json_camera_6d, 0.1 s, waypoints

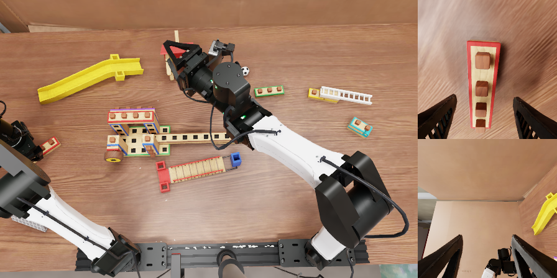R -87 -194 667, -73 -64 23, 1 33 94, 53. L -526 32 881, 0 33 94, -65 -72 25, 66. Camera 872, -1 -34 -94
{"right": {"position": [-0.087, -0.194, 0.667], "rotation": [0.682, -0.691, 0.239, 0.007, 0.333, 0.943], "gripper": 0.053}, "left": {"position": [-0.526, 0.032, 0.881], "rotation": [-0.760, 0.613, -0.216, -0.650, -0.718, 0.249], "gripper": 0.066}}

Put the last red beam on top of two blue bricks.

{"right": {"position": [-0.088, -0.194, 0.667], "rotation": [0.686, -0.687, 0.238, 0.003, 0.331, 0.944], "gripper": 0.054}, "left": {"position": [-0.521, 0.038, 0.899], "rotation": [-0.760, 0.615, -0.211, -0.650, -0.713, 0.264], "gripper": 0.066}}
